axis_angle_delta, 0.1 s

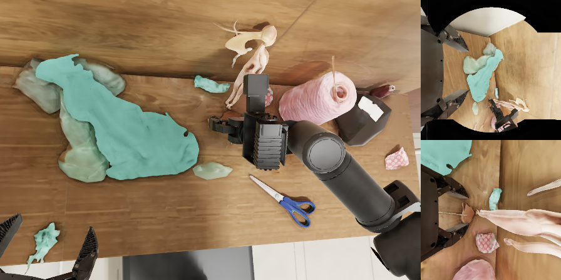R 466 -30 14, 39 1 -92, 4 -100 1, 77. L 256 334 184, 77 -22 -60, -24 -97 4, 108. Camera 305 200 702, 15 -24 -96, -3 -97 24

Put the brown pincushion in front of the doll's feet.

right position: 0.0 0.0 0.0; rotation: 0.47 -0.21 0.86 0.1; gripper: 8.0
